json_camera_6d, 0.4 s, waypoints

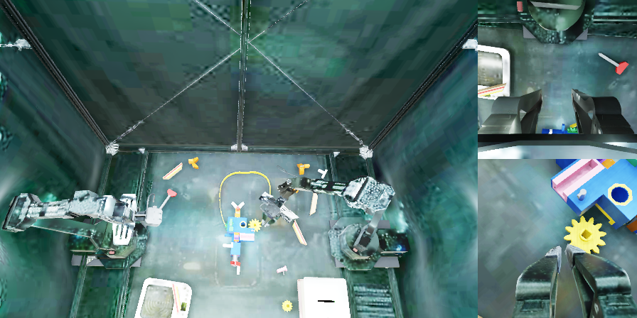R 111 257 1192, -48 79 39, -76 -59 27, 2. L -335 216 950, 6 44 90, -1 -90 44, 33. Camera 1231, 2 -44 -90
{"right": {"position": [0.111, 0.257, 1.192], "rotation": [-0.441, 0.167, -0.882, -0.760, -0.592, 0.268], "gripper": 0.002}, "left": {"position": [-0.335, 0.216, 0.950], "rotation": [-0.998, 0.037, 0.052, -0.010, -0.898, 0.439], "gripper": 0.033}}

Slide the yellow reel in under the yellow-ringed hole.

{"right": {"position": [0.111, 0.264, 1.204], "rotation": [-0.440, 0.164, -0.883, -0.759, -0.593, 0.268], "gripper": 0.002}, "left": {"position": [-0.335, 0.215, 0.951], "rotation": [-0.998, 0.034, 0.052, -0.008, -0.899, 0.439], "gripper": 0.035}}
